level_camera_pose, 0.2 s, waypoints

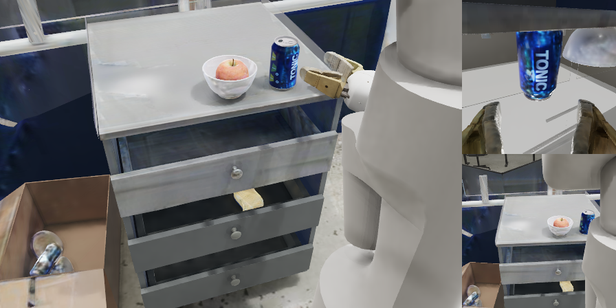R 191 429 822, -74 -14 66, -67 1 -74, 83. Camera 514, 0 64 76, 100 0 0
R548607456426486566433501426083

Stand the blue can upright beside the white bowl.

done
